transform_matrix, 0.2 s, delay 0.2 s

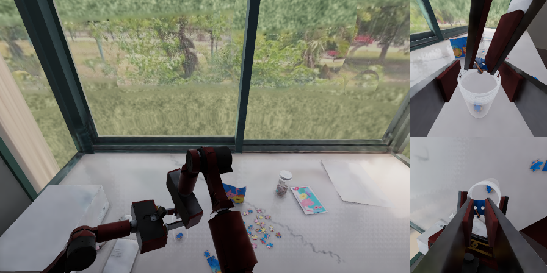R 518 90 150, 21 21 -95, -83 -47 -29, 14. L 521 92 125, 44 -84 -30, -88 -47 0, 49. Base. Camera 86 0 723, 85 0 -52, 0 -100 0
right matrix: 0.514 -0.832 0.209 0.518 -0.854 -0.475 0.211 0.090 -0.076 -0.287 -0.955 0.150; gripper: 0.014
left matrix: 0.142 -0.885 0.444 0.521 -0.269 -0.466 -0.843 0.092 0.953 0.000 -0.304 0.125; gripper: 0.049
base: 0.000 0.000 0.000

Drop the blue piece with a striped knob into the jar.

right matrix: 0.512 -0.832 0.216 0.520 -0.856 -0.471 0.213 0.090 -0.076 -0.294 -0.953 0.151; gripper: 0.027
left matrix: 0.141 -0.886 0.443 0.521 -0.274 -0.465 -0.842 0.091 0.951 -0.003 -0.308 0.127; gripper: 0.039
